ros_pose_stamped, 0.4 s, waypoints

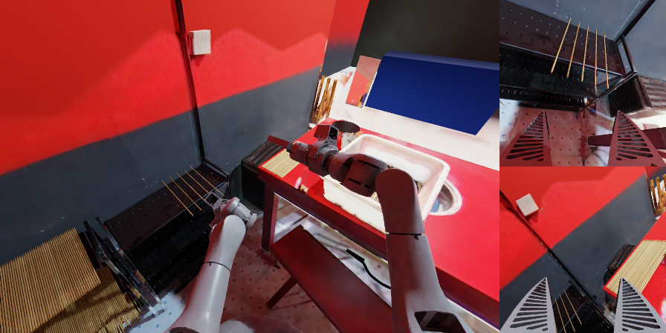R 682 -99 237, 86 38 -33, 17 -83 -52, 119. L 602 148 -58, 60 26 -75, 71 -61 36, 118. Base. Camera 55 26 642, 78 0 -63, 0 -100 0
right_pose: {position: {x: 0.6822, y: -0.0990, z: 0.2375}, orientation: {x: -0.813, y: 0.069, z: -0.506, w: 0.279}}
right_gripper: {position: 0.1192}
left_pose: {position: {x: 0.6019, y: 0.1476, z: -0.0582}, orientation: {x: 0.825, y: 0.442, z: 0.350, w: 0.028}}
left_gripper: {position: 0.1185}
base: {forward: 0.0000, left: 0.0000, turn_left: 0.000}

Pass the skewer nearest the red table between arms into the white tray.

right_pose: {position: {x: 0.6819, y: -0.0985, z: 0.2369}, orientation: {x: -0.816, y: 0.070, z: -0.502, w: 0.279}}
right_gripper: {position: 0.1190}
left_pose: {position: {x: 0.6018, y: 0.1477, z: -0.0582}, orientation: {x: 0.826, y: 0.441, z: 0.350, w: 0.028}}
base: {forward: 0.0159, left: 0.0126, turn_left: -0.015}
